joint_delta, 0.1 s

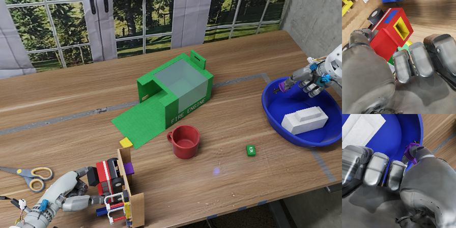R joints -30 -72 -22 -96 37 -68 13, 569 -482 137, 12 53 -84, -24 84 49, 3, tips -49 -156 228, -49 -169 231, -23 -143 136, -2 -144 133, 17 -151 126. L joints 83 65 8 -116 -11 -9 -3, 404 143 103, -9 -76 -64, 96 11 -27, 47, tips -80 138 221, -87 204 222, -45 148 126, -24 150 123, -4 157 116. Camera 39 67 852, 59 -17 -79, -28 -96 0

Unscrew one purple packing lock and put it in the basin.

R542504455540466484520497t500500500i500500500 L500501500500501503500458t500500500i500500500r500500500
